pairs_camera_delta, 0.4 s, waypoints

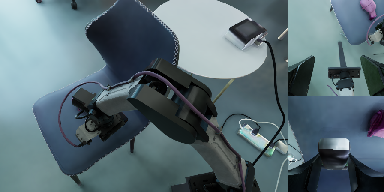R -123 102 701, -15 42 90, -67 -71 21, 48. L -398 -44 292, -15 4 99, 98 -13 15, 87. Camera 1162, 8 -49 -87

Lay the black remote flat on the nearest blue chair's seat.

R: position x=+4 y=+24 z=+22 rotation rx=-2.8 ry=+0.1 rz=-2.1 grip=-45 | L: position x=+0 y=+0 z=+0
